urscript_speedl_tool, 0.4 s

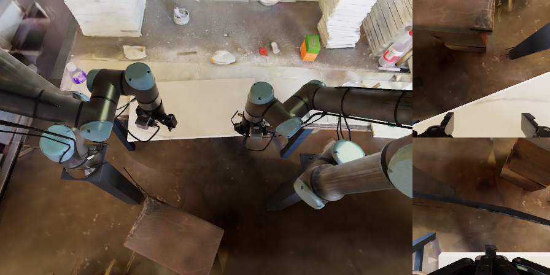R 178 958 441, 1 100 0, -100 1 -5, 0. L -176 877 437, 3 100 -2, -95 4 32, 88. Camera 1015, 1 91 41, 100 -1 0

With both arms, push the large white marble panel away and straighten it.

speedl(in_tool([0.000, 0.000, 0.000, 0.00, 0.00, 0.00]), a=5) # right
rq_move(254) # right
speedl(in_tool([0.045, 0.109, 0.083, -0.04, -0.03, -0.44]), a=5) # left
rq_move(0) # left
